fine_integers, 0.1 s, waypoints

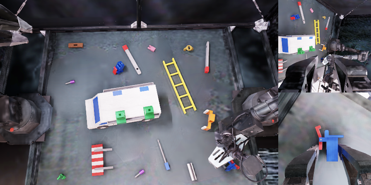R -190 -312 22, -47 -33 -82, -56 83 -1, 30. L 69 250 475, 26 -71 -66, 16 -64 75, 27. Camera -188 29 822, 34 -2 -94, -3 -100 1
-19030,-31192,2244,7416,-24463,2472,3016,6910,25044,47496,22739,3263,2193,2720

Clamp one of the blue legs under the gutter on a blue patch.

-18003,-27762,6827,8000,-25088,722,0,6855,24984,47516,22677,3203,2133,2713
